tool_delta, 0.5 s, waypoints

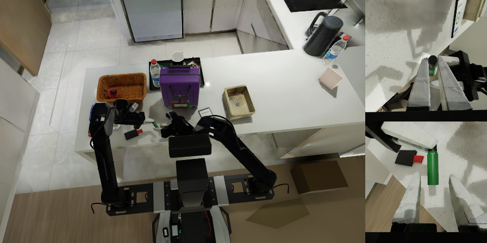R -154 1004 479, -79 46 40, 60 51 61, 36. L -195 991 511, 82 54 20, 51 -84 16, 11. Camera 1065, -2 89 46, 100 2 0

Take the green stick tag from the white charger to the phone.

R500499505500500500464 L500500500500500500489
